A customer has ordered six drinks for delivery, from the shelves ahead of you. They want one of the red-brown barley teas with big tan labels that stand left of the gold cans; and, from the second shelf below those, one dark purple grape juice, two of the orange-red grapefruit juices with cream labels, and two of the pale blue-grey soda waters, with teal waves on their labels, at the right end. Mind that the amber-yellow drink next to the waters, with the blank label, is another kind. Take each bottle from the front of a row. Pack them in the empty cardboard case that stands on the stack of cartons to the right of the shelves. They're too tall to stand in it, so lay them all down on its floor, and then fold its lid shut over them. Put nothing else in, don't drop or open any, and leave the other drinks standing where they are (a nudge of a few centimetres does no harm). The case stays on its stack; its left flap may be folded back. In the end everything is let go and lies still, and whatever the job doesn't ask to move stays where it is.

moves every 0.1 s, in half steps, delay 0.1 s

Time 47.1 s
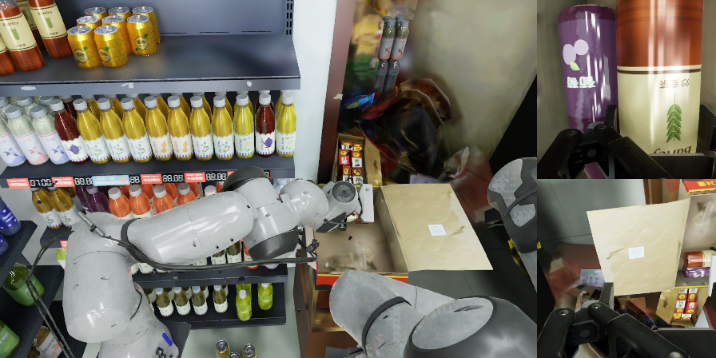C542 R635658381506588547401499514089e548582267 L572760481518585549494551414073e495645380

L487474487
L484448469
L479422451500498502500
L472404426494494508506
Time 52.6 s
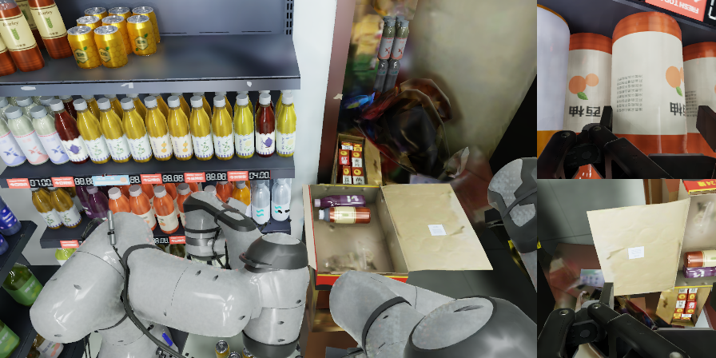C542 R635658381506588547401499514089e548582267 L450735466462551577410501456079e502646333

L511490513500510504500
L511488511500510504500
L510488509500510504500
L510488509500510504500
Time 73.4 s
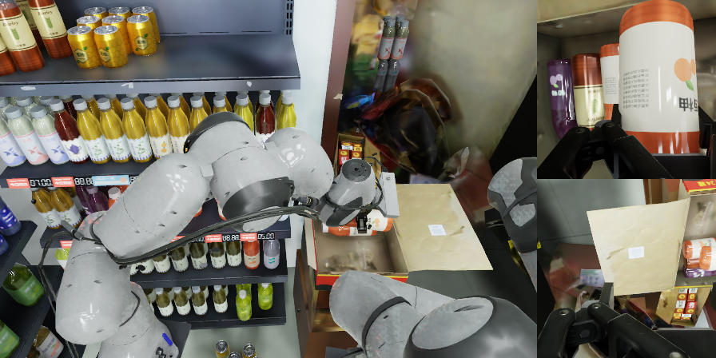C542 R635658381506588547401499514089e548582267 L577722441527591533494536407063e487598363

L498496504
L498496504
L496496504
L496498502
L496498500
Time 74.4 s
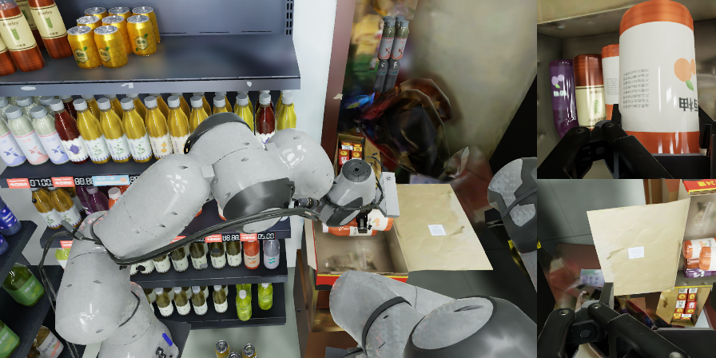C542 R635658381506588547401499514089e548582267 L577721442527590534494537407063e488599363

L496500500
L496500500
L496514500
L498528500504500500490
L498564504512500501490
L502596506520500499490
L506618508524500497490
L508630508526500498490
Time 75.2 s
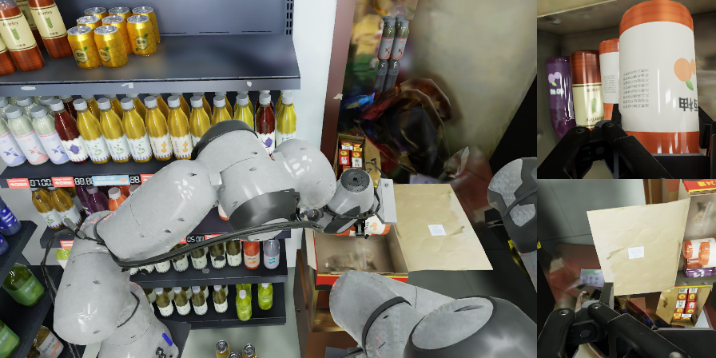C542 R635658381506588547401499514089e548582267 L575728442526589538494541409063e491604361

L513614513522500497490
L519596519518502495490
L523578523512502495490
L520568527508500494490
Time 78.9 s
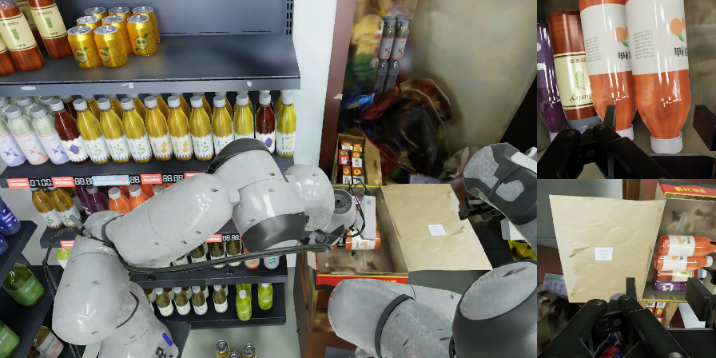C542 R622666397493592538400496492052e563575276 L561741446520589540487543411074e493609361

R429580652472446500500 L314368423456526539500
R429580650476444499500 L314370419460528538500
R425580648484444497500 L312378421466532536500
R423578644490444497500 L310382425472534536500
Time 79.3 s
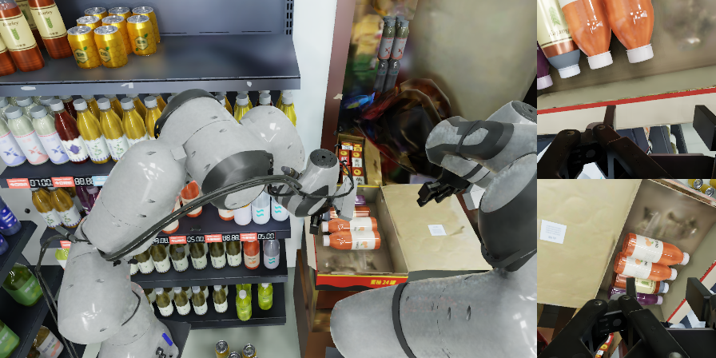C542 R606677419481595523407490465052e575566302 L537724442504598521471521407074e475586364

R416574635502446500500 L310388429476538533500
R412572627510446503500 L310390431480538531500
R409564613519452509500 L312394429484540525500
R410560599525454514500 L314396429489542521500
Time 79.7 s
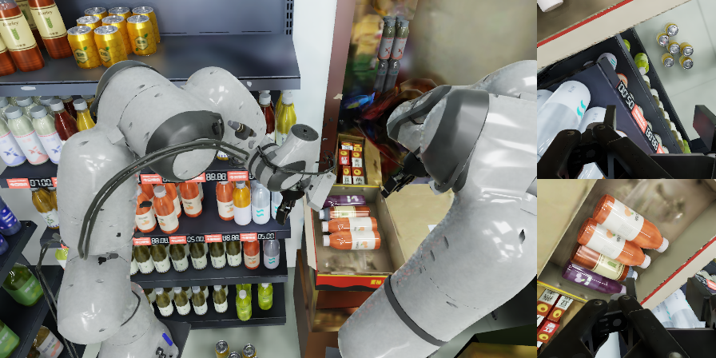C542 R587687438471594519421487441052e570564331 L511710437489599512453506412074e456572362

R405554582533460524500 L314400427491544515500
R398548568538462534500 L316402425493546512500
R386546563543468545500 L316406425496548506500
R380544561549472551500 L316408429498550500500
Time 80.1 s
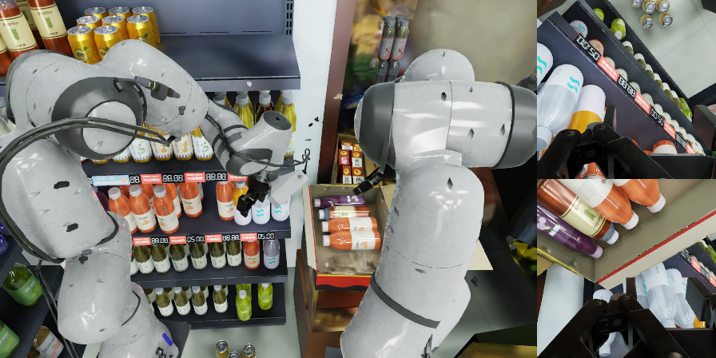C542 R569695450454585526436489424052e556567350 L485697432480597513436497423074e428564358

R376546565553478557500 L316410431502550496500e201552366
R376550567555482559500 L318410433504552492500e208594328
R386552563553488557500 L332416434507550490500
R396554562549494553500 L345420439509548490500
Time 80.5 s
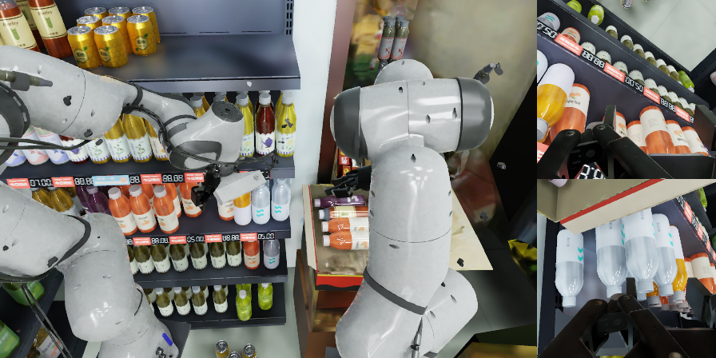C542 R548701457428559538448492415052e551575364 L458686427481597516420494440074e394567344

R417548553541498545500 L373432444509542490500
R433538548536502538500 L397444454510536493500
R458522540528502530500 L428462464510526495500
R476508533523504521500 L452476471508520496500
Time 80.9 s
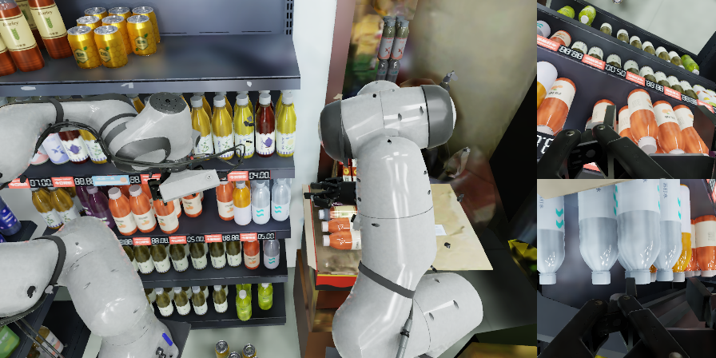C542 R532711464417531546451497413052e549588380 L437675421488597521410498457074e370585319

R494496526515504513500 L473488480506514498500
R503488520512504509500 L487496487504508500500
R507482514508502506500 L490500491504506502500
R507482512508502504500 L490504493
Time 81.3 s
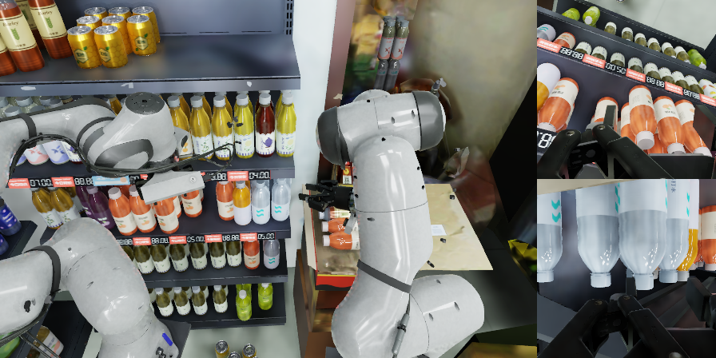C542 R530712465416526547451498413052e550592384 L435673419491597523408501462074e365594312

R507484510506502504500 L490504495
R508484508506502504500 L490502495
R506488506506502502500 L492500496
R504492502 L496500498
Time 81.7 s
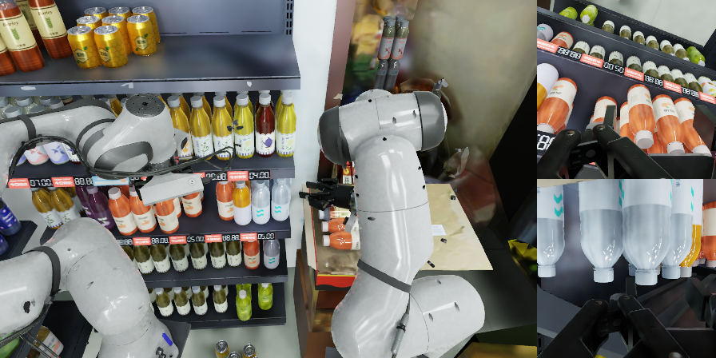C542 R531711466416524548450499413052e550592384 L434674419490597524407500463074e364595311

R502494500
R498496500
R498496500
hold
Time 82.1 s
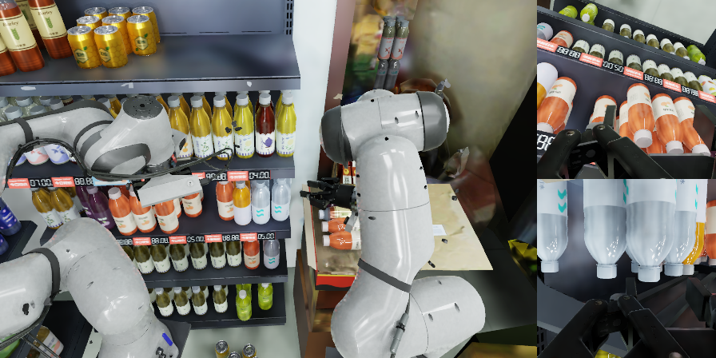C542 R531710467416523549450500413052e551592384 L433674419490597524407500463074e363597310

hold
hold
hold
hold
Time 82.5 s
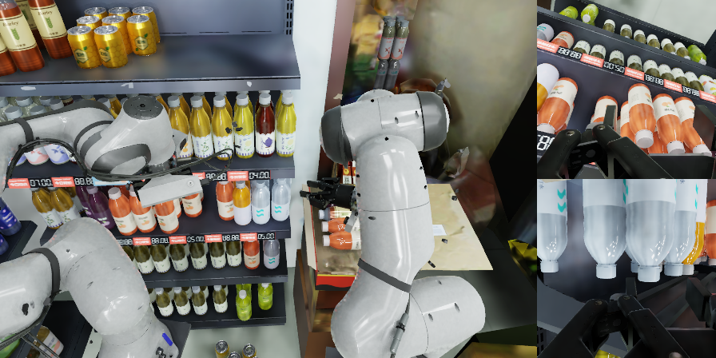C542 R531710467416522549450500413052e551592384 L433674418491597524407500463074e363597310

hold
R488498505
R477500511
R453502523
R434508534
R425512542
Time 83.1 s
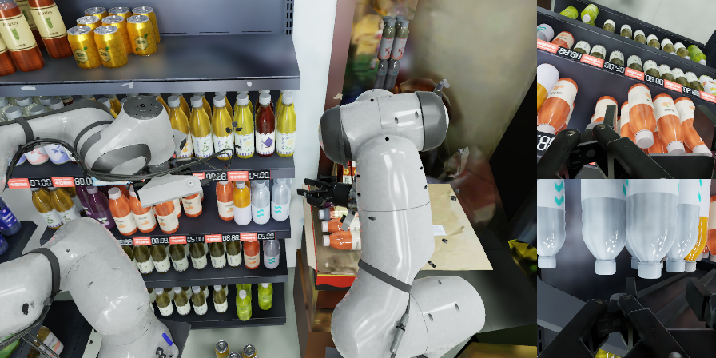C542 R528709469415521549450501414052e550592384 L433674418491597524407500464074e363597311

R423514544494500498500e448518505
R429516544494500498500e446520507
R435520544492500498500
R452526537490500495500
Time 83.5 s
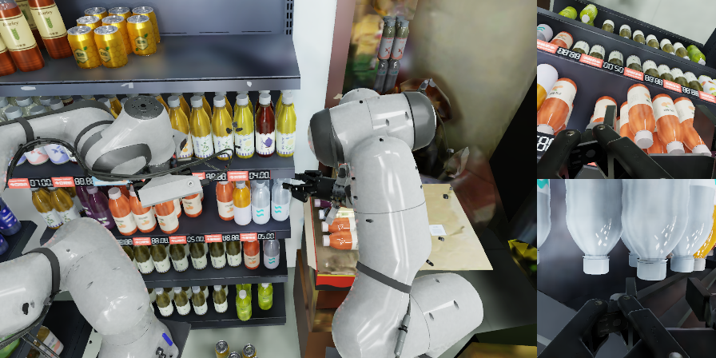C542 R515707474415519549450502413052e545593383 L433674419490597524407500463074e363597311

R468528532490500495500
R485528523490500495500
R497528518492502498500
R503528512492502498500
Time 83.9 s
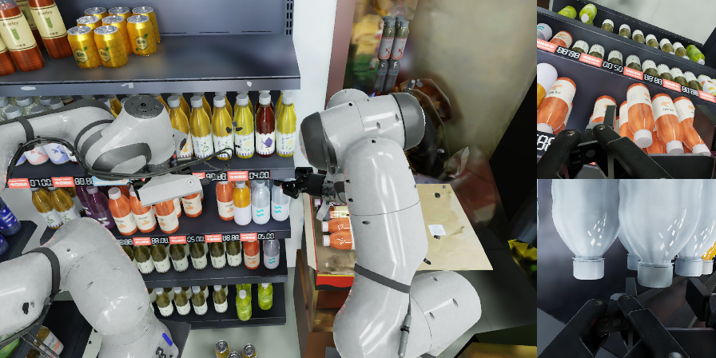C542 R510707477415520549451502413052e542594383 L433674419490597524407500463074e363596311

R503528510492502498500
R504528508492502498500
R502526508492502498500
R502522508492500498460
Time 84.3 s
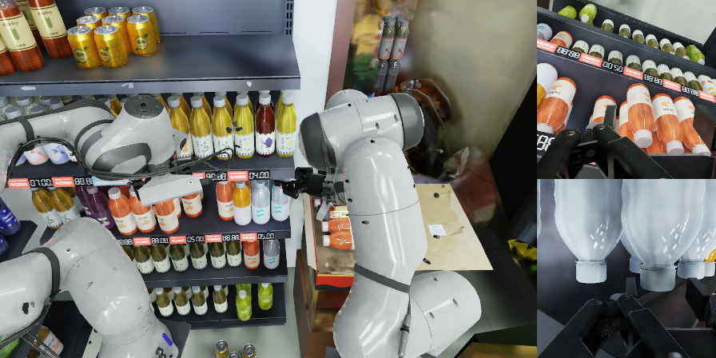C542 R510708478415520549450501413052e541594384 L433674419490597524407500463074e363596311

R500516506494500498460
R498508504498500498460
R500504500500500498462
R500500498500500500471
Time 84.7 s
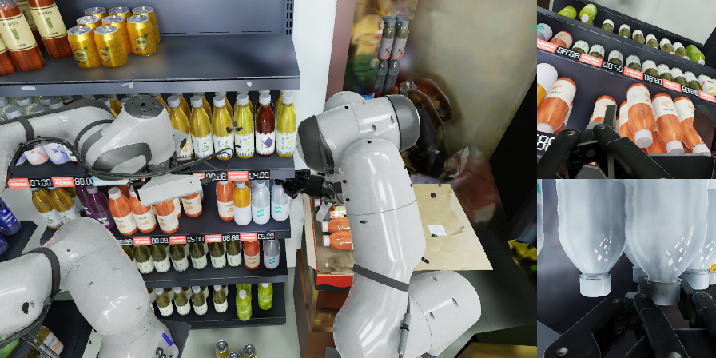C542 R510711479416522549450500413030e541596385 L433674419490597524407500463074e363596311

R502500498500500500471
R502500498500500500471
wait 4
R500488492
R501478488
R506474462e491470475
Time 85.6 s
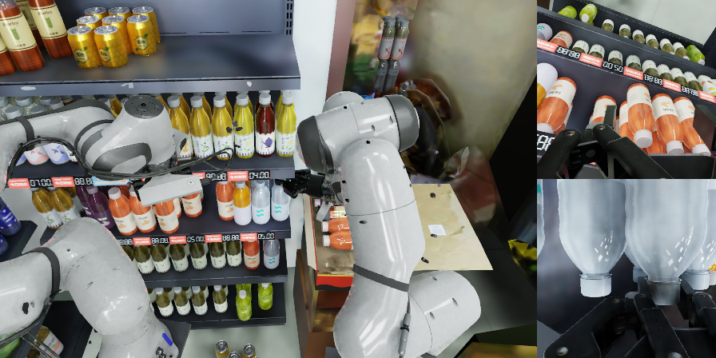C542 R510711479416523549450500413030e540596384 L433674419490597524407500463074e363596311

R510472436e494458466
R516472395
R518470363
R509466344502498506490
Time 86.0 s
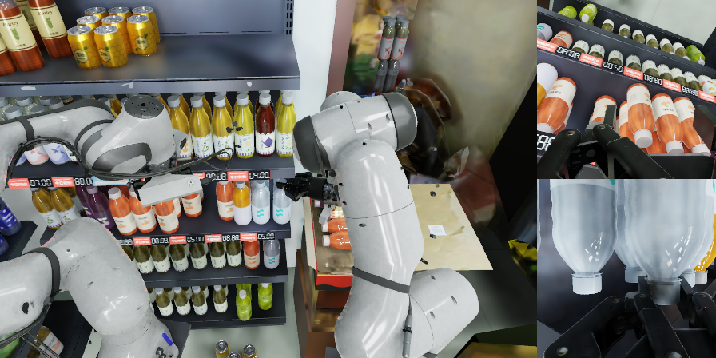C542 R512711473416524549450499414030e539593382 L433674419490597524407500463074e363596311

R500460338503496510490
R464448358501494518490
R435436380500492526490e501454454
R402416402496486534490e495456452
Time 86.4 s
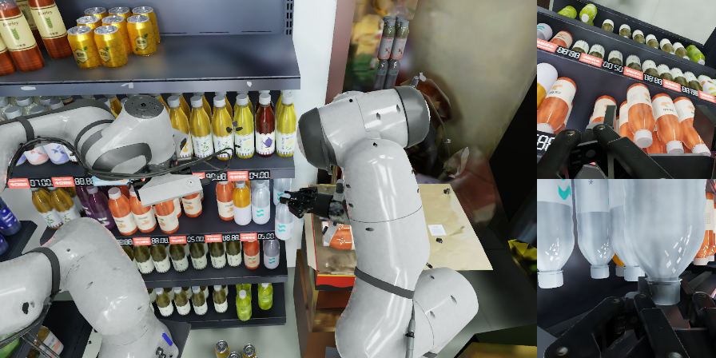C542 R512710455416523548449495414030e540588378 L433674419490597524407500463074e363596311

R381394419496484538490
R398374438492482532490
R423360451491480523490
R472348460488476503490
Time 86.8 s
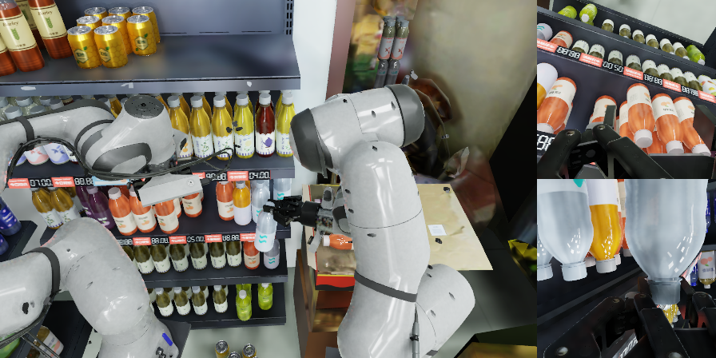C542 R498705444410516540458485410030e537584373 L433674419490597524407500463074e363596311

R516346463487470483490
R568346472492468463490
R597346480497466452490
R615356487501468444490
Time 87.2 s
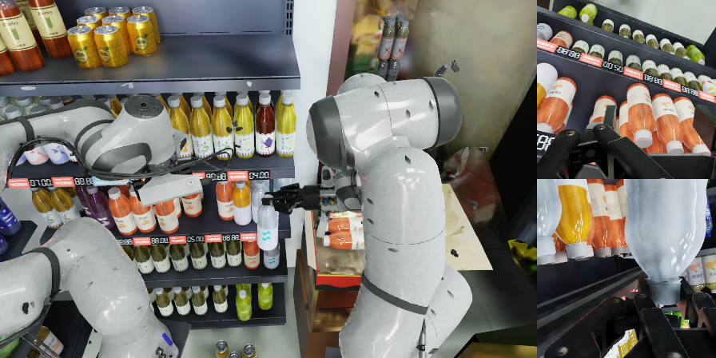C542 R500693440407531522471482406030e544574360 L433674419490597524407500463074e363596311

R623370491506468440490
R625390489508470434490
R627408488508472430490
R629432486510476426490
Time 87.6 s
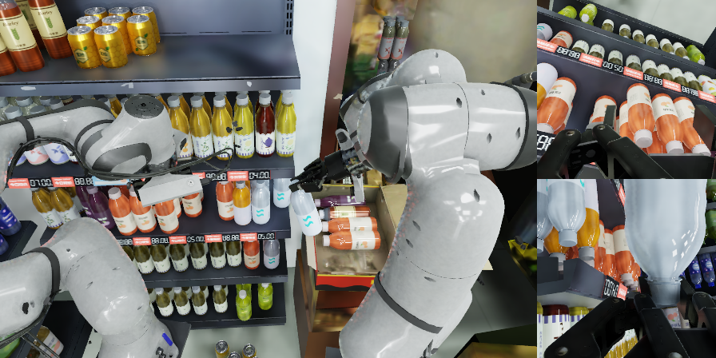C542 R523679439425566506484490402030e558564341 L433674419490597524407500463074e363596311

R631448484511478424490
R632472478511482422490
R630490474511484422490
R618512469509488424490
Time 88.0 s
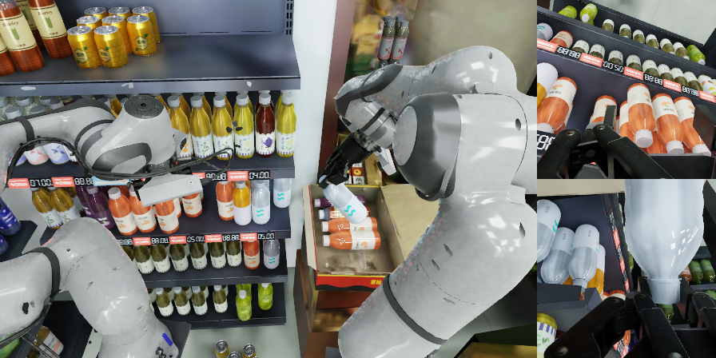C542 R542677437453588501491497400030e564563332 L433674419490597524407500463074e363596311

R608528462508490428490
R586534463508492440490
R570534466507494450490
R548520475506496464490
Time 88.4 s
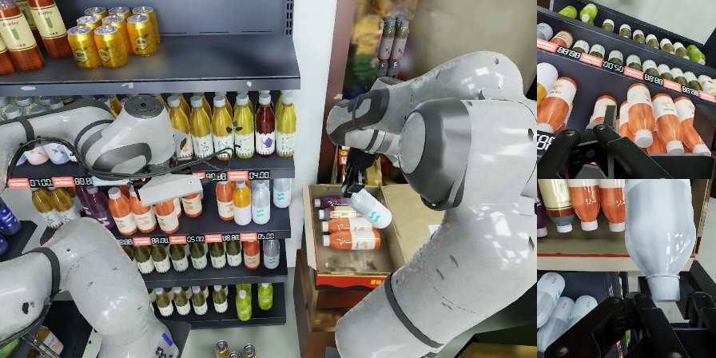C542 R558684433487599500495500400030e564562328 L433674419490597524407500463074e363596311

R535508482506496474490
R521494491507496484490
R514486499507498490490
R510482501506498494490
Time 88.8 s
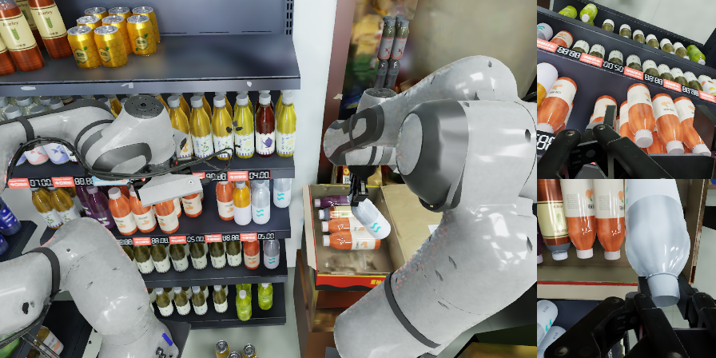C542 R563689430499600500496500400030e563562328 L433674419490597524407500463074e363596311

R508480500506498494490
R508480500506496494490
R506480500504496494490
R504482498504496496490
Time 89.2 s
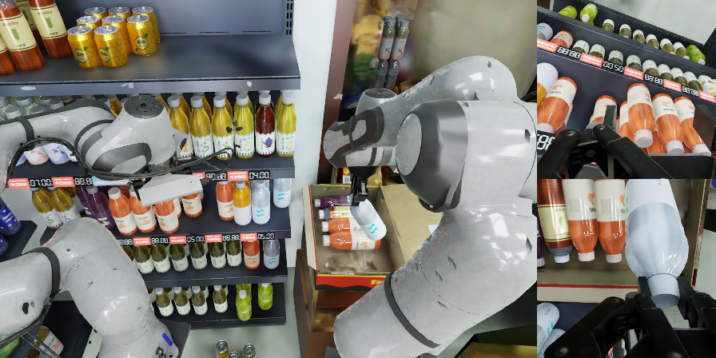C542 R564689431501600501496501400030e563562328 L433674419490597524407500463074e363596311

R502484496
R500488494
R500494494
R498498494
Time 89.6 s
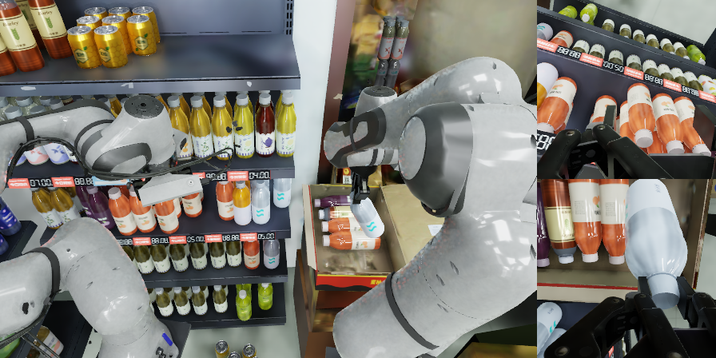C542 R564687431502600503498503400030e564562326 L433674419490597524407500463074e363596311

hold
hold
hold
hold
